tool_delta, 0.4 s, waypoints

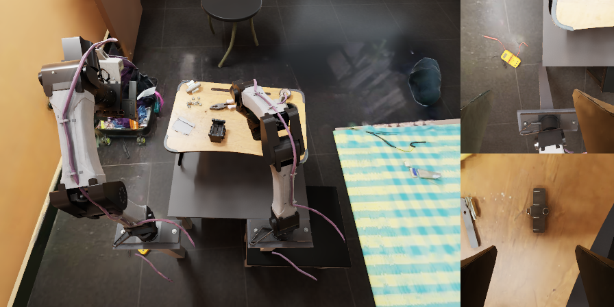R 144 824 540, 61 79 11, 18 0 -98, 87. L -310 591 427, 1 89 45, 100 -1 -1, 87. Camera 892, 2 89 46, 100 -2 0

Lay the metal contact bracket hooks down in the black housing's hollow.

R489501552499503502452 L500500500500500500500
